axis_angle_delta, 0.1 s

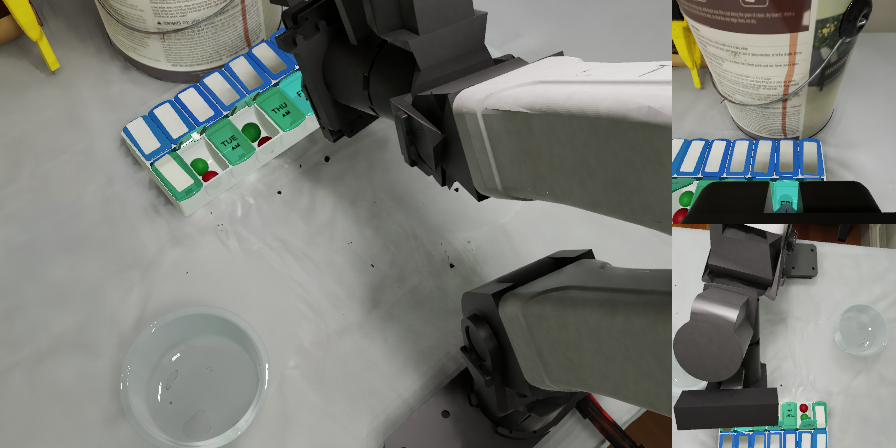R 283 -44 46, 84 1 -54, 0 -100 -1, 0. Camera -21 186 558, 34 -29 -89, -64 -76 0

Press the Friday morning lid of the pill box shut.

position: 2.7 1.6 4.5; rotation: -0.11 0.96 0.24 2.3
